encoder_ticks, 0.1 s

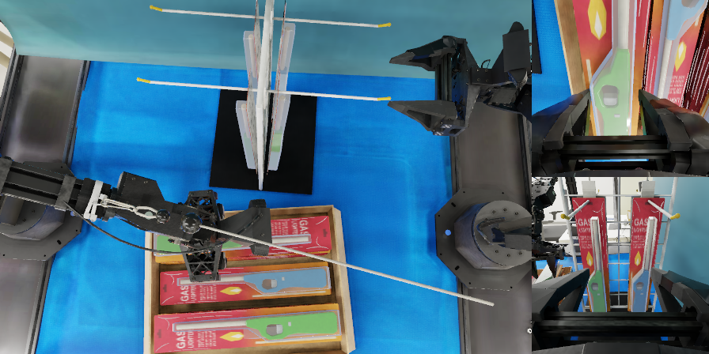R joints -75 -24 54 99 75 -121, 194 -208 309, 4 100 0, 100 -4 0, 70. L joints -8 7 19 1 58 -16, -49 83 116, 1 -10 -99, -99 -12 0, 51. Camera -141 -16 916, 27 1 -96, 6 -100 1
1189,1776,2660,3170,2903,674,70,1956,2130,2264,2065,2709,1870,51

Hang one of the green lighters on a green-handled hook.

1189,1776,2660,3170,2903,674,68,1956,2131,2265,2065,2709,1871,46
